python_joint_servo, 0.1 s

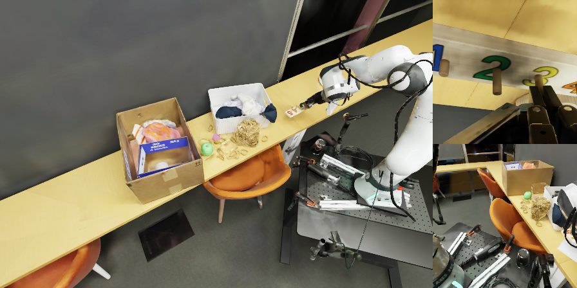R joints -41 19 -8 -130 99 159 -120, 397 -451 148, 59 -19 -78, 35 94 3, 7. Camera 620 712 1151, 17 -57 -81, -96 -29 0
arm.servo_j([-0.722, 0.329, -0.140, -2.263, 1.728, 2.778, -2.095])
arm.gripper.move(0.007)

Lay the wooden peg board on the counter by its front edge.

arm.servo_j([-0.773, 0.478, -0.170, -2.183, 1.897, 2.683, -2.321])
arm.gripper.move(0.000)
